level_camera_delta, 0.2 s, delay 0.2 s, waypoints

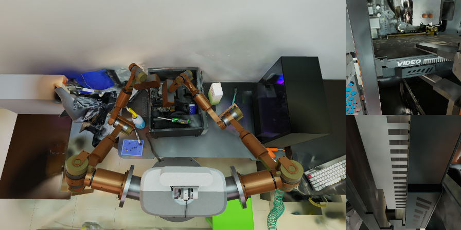R -69 1237 508, -39 92 -3, 5 -1 -100, 36. L -128 1153 544, 25 97 2, 97 -25 5, 64. Camera 1373, 0 95 31, 100 0 0

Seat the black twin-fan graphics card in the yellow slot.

R501500503500500500464 L499501500500500500501
